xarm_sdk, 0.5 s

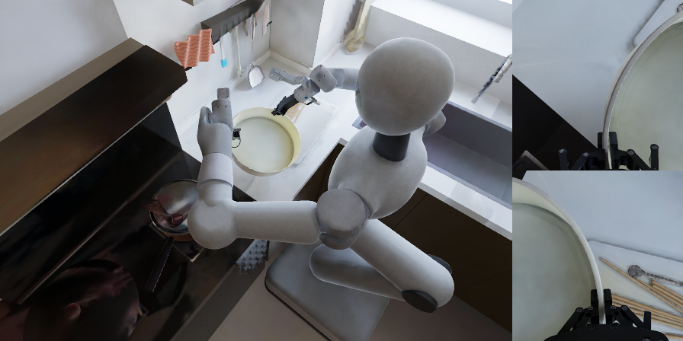R 463 -156 174, 57 28 -77, 39 -92 -6, 6. L 509 74 180, 26 -28 -92, -70 -71 2, 4. Camera -33 571 1105, 34 -42 -84, -77 -63 0
right.set_servo_cartesian([462.9, -156.5, 173.7, -175.9, -39.2, 20.1])
right.set_gripper_position(69)
left.set_servo_cartesian([509.3, 73.6, 180.5, 178.8, -22.5, -43.9])
left.set_gripper_position(50)

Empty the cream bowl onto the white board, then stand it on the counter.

right.set_servo_cartesian([446.6, -101.6, 141.8, -171.4, -30.7, 17.2])
right.set_gripper_position(0)
left.set_servo_cartesian([496.3, 129.0, 145.0, 173.7, -14.8, -43.1])
left.set_gripper_position(0)
